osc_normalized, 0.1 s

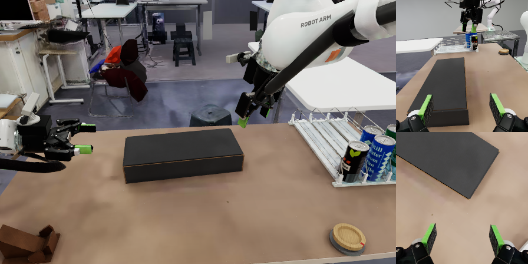R 498 -147 202, 20 15 -97, 58 -82 -1, 84. L 501 277 163, 11 -99 -12, -99 -10 -9, 84. Camera -149 53 564, 85 -7 -52, -8 -100 0

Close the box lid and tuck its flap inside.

[-0.006, -0.019, 0.006, 0.000, 0.000, 0.000, -1.00, 0.000, 0.000, 0.000, 0.000, 0.000, 0.000, -0.99]
